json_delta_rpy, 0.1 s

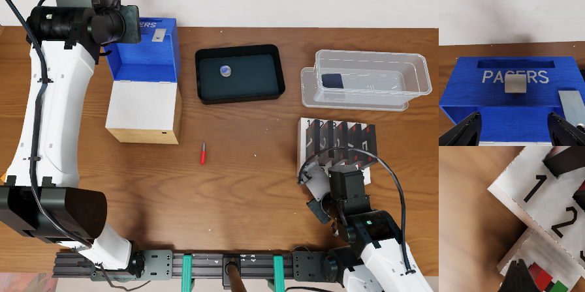R 187 -234 50, 44 -3 -90, 57 -77 30, 0. L 505 240 305, 71 -2 -71, -3 -100 -1, 49. Camera 62 33 786, 32 0 -95, 1 -100 0

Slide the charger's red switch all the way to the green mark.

{"right": {"position": {"x": -0.3, "y": -0.3, "z": -2.2}}, "left": {"grip": 0.55}}
